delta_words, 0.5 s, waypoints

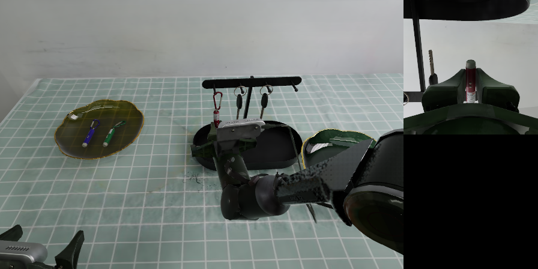R 31 415 433, -16 10 98, -99 3 -16, 13. L -257 402 164, 7 36 93, -100 -3 9, 100. Camera 527, -1 71 70, 100 1 0

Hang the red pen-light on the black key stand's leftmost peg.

R left 5 up 2 away 5 tipaway 0 close 13 L right 0
